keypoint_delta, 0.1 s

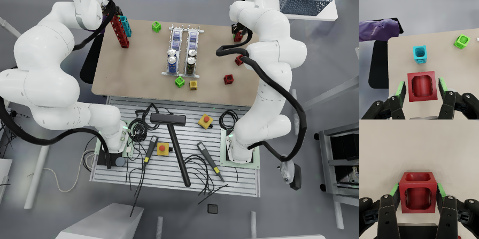R 413 1014 876, 0 100 0, 100 0 5, 52. L -365 790 820, 4 87 50, 100 0 -8, 63. Camera 1042, 1 96 26, 100 -1 0

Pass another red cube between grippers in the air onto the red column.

R500495501539500502458500497 L500493495511501498488501500
